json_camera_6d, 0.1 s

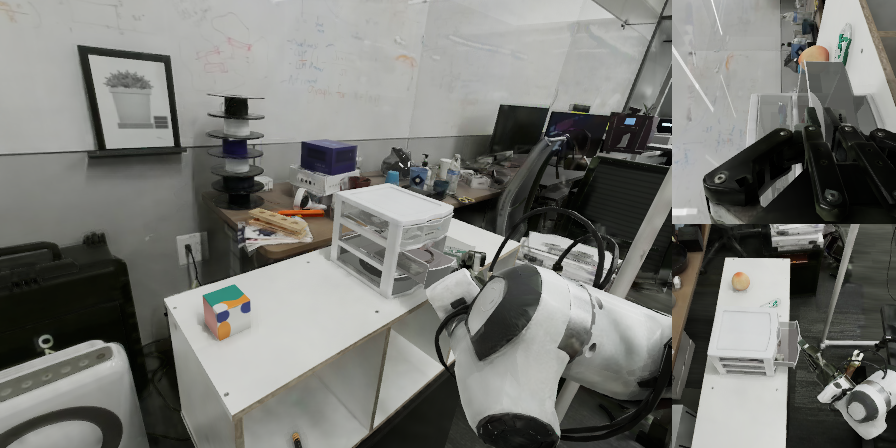R 238 78 617, 21 -35 91, -8 93 37, 11. Camera 396, 8 -92 -39
{"arm": {"position": [0.238, 0.078, 0.617], "rotation": [0.974, 0.154, -0.168, -0.083, 0.925, 0.370], "gripper": 0.011}}

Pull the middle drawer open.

{"arm": {"position": [0.260, 0.089, 0.595], "rotation": [0.969, 0.161, -0.185, -0.087, 0.930, 0.357], "gripper": 0.000}}
